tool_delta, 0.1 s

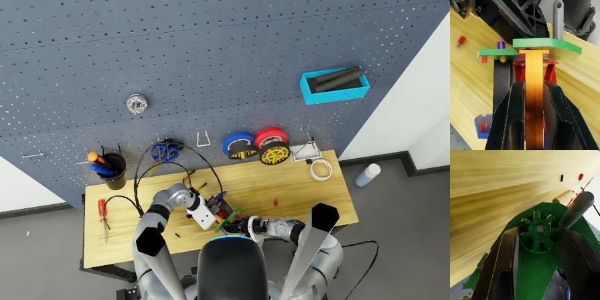R 24 1055 228, -79 60 11, -58 -67 -47, 31. L -22 1019 257, 61 77 -15, -66 40 -63, 13. Camera 1128, 1 90 43, 100 -1 0

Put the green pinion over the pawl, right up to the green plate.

R499500500500499499512 L502500501501501501487
